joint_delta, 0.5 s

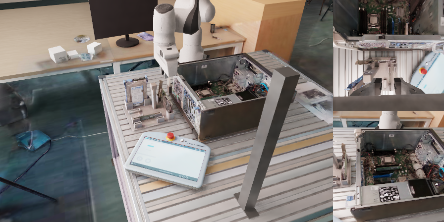R joints -22 7 24 -131 -4 137 -80, 526 25 235, 0 0 -100, 76 65 0, 21. Camera 1487 402 812, -74 -28 -60, -36 93 0

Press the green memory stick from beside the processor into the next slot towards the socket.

R485625460636448476459508
